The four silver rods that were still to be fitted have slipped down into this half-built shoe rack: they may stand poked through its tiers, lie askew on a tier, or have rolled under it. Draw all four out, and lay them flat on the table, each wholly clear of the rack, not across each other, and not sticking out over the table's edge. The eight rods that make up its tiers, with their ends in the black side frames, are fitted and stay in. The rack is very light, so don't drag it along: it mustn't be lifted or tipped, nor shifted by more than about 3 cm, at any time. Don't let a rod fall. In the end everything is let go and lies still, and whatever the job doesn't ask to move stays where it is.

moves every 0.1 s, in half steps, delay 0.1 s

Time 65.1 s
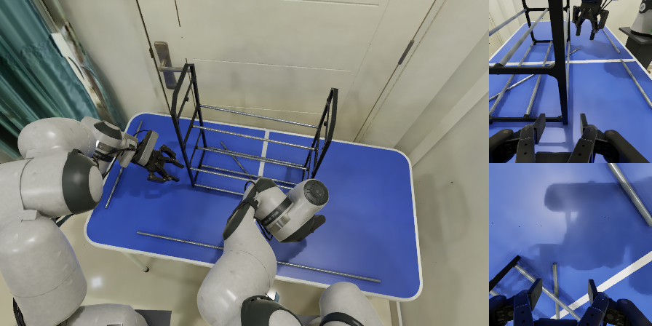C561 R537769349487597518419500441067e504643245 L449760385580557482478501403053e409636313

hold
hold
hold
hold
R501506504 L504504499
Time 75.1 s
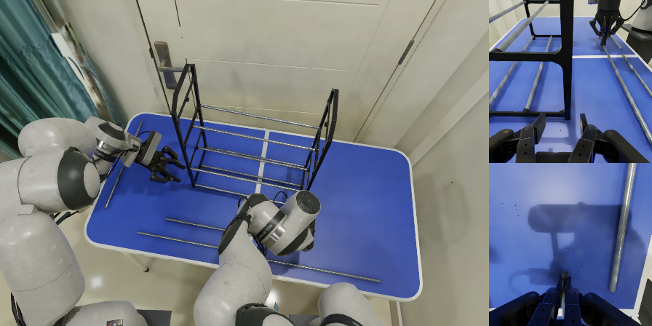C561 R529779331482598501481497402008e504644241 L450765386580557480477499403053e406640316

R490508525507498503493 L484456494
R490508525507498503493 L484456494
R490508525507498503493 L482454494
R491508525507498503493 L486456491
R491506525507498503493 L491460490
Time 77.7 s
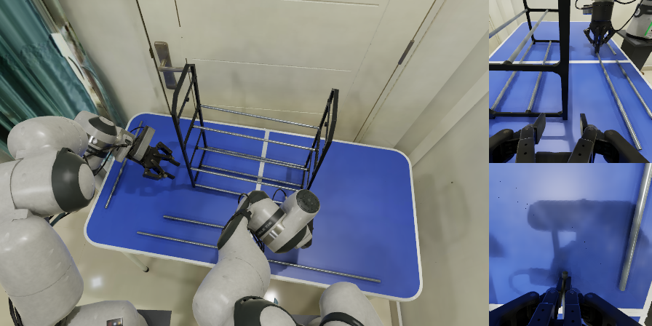C561 R528780334480598503482500402009e503644244 L446758386580556479476497403053e405637314

R502500500500500500531
R502500500500500500521
R500500498500500500512
hold
hold
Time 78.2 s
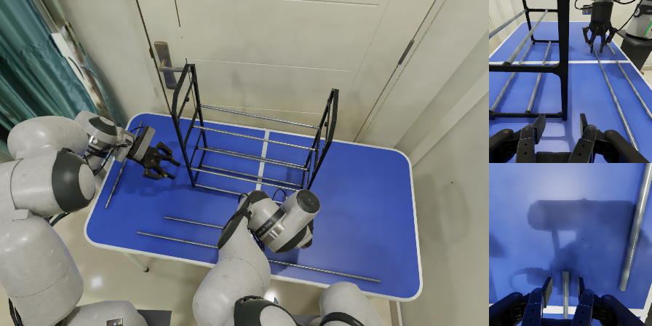C561 R528780334480598503482500402040e503644244 L446758386580557479476497403053e405637313

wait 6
R501488498
R501474498
R501438498
R501404496
R501380487
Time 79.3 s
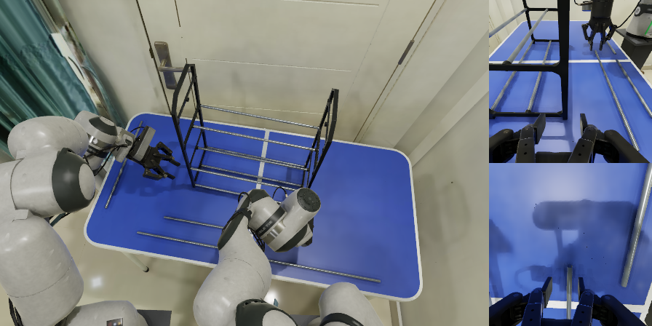C561 R528776336480598505483502401040e504643242 L446758386579557479476498403053e405637313

R499374478494502501500
R499400471492504502500
R504428472492504500500
R510460473493504497500
R515480476493504496500
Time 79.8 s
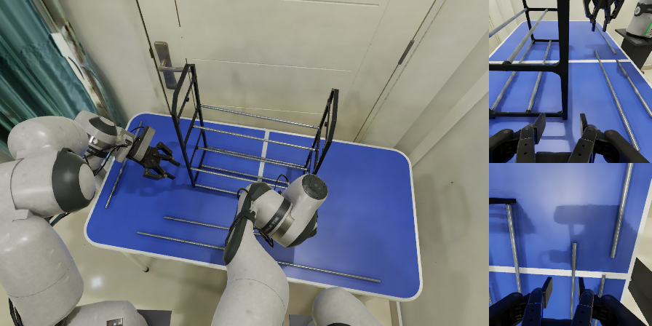C561 R526757337478597506484503401040e512638230 L446758386579557479476498403053e405637313

R515492478493504496500
R513494478493504496500
R514494480493504496500
R512494481493504497500
R512494481493502497500
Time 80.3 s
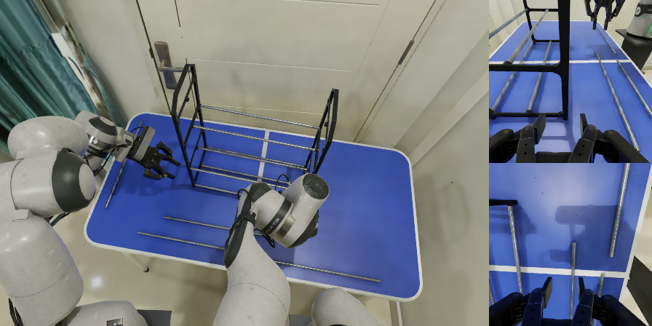C561 R526756337479598506483503401040e512639228 L446758386580557479476498403053e405637313

R511494479493502497500
R510494481493502497500
R510494481493502497500
R510494481493502497500
R510494481493502497500
R510494481493502497500
R508494484495502497500
R505496488
R503498493
R503500495
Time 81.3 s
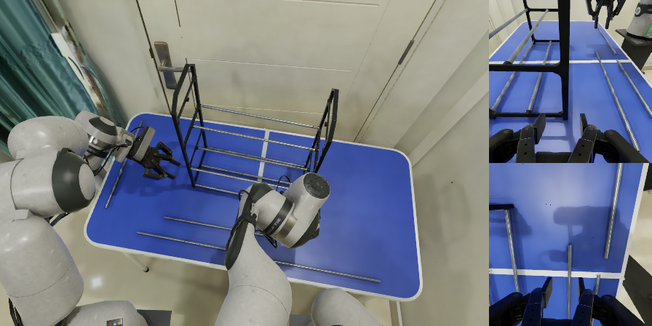C561 R527755335480598504483501401040e512639227 L446758386580557479476498403053e405637313

R501500498
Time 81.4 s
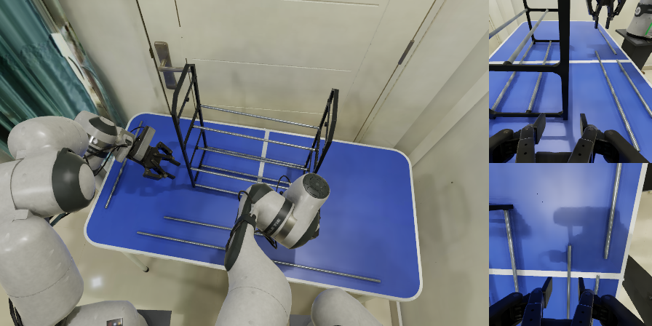C561 R527755334480598504483501401040e512639227 L446758386580557479476498403053e405637313

done
